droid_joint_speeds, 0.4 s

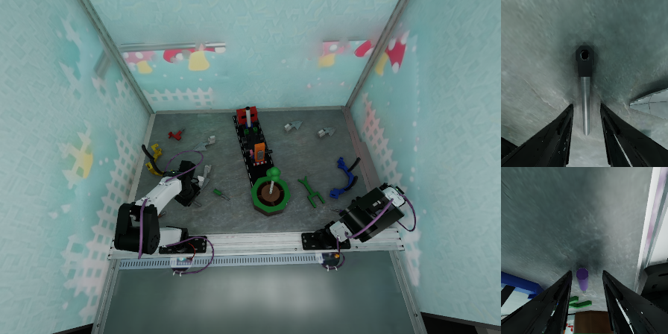R joints -60 81 39 -58 -11 48, 108 -429 20, 8 23 -97, -94 33 0, 42. L joints -9 77 38 -49 -5 -65, 199 286 18, 6 7 -100, 83 -56 1, 36. Camera -148 6 953, 48 0 -88, -2 -100 -1

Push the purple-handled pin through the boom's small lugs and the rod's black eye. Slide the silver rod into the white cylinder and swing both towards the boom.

[0.00, -0.01, 0.00, 0.00, 0.00, 0.00, 0.56, 0.00, 0.00, 0.00, 0.00, 0.00, 0.00, 0.62]
